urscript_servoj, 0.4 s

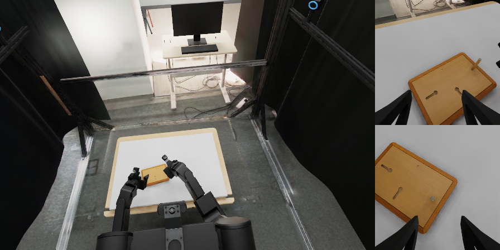R joints -24 -4 25 -82 -12 16 66, 491 45 90, 47 44 -77, 68 -73 0, 50. L joints 3 -17 -2 103 22 -16 -45, 455 198 118, 80 -34 -50, -39 -92 0, 58. Camera -113 -51 1202, 65 -4 -76, -11 -99 -3
servoj([-0.4165, -0.0623, 0.4415, -1.4397, -0.2050, 0.2817, 1.1515]) # right
rq_move(128) # right
servoj([0.0497, -0.2956, -0.0367, 1.7997, 0.3874, -0.2780, -0.7883]) # left
rq_move(106) # left

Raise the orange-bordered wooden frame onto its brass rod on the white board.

servoj([-0.4249, -0.0674, 0.4471, -1.4314, -0.2097, 0.2860, 1.1493]) # right
rq_move(127) # right
servoj([0.0394, -0.3044, -0.0261, 1.8161, 0.3958, -0.2812, -0.7884]) # left
rq_move(104) # left
